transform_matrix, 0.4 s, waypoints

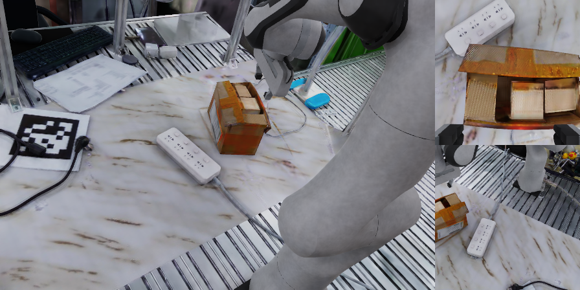R 456 -258 223, 2 4 -100, 92 -38 0, 76. Camera -90 470 815, 47 -54 -69, -56 -79 24
matrix: 0.383 0.924 0.017 0.456 0.923 -0.383 0.043 -0.258 0.046 0.000 -0.999 0.223; gripper: 0.076

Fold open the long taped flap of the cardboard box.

matrix: 0.356 0.919 0.169 0.422 0.830 -0.394 0.395 -0.227 0.430 -0.001 -0.903 0.177; gripper: 0.078
